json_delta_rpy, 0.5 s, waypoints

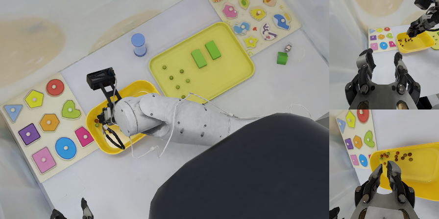R 420 69 86, 40 30 -87, -11 -92 -37, 12. L 245 260 185, 92 -17 -34, -18 -98 0, 54. Camera 191 24 1025, 16 -10 -98, -55 -84 0

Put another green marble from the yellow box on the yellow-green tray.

{"right": {"position": {"x": 1.3, "y": 39.5, "z": -32.4}, "rotation": {"roll": 2.2, "pitch": 0.9, "yaw": -6.4}}, "left": {"position": {"x": 0.1, "y": 0.0, "z": 0.2}, "rotation": {"roll": 0.0, "pitch": 0.0, "yaw": -0.1}}}
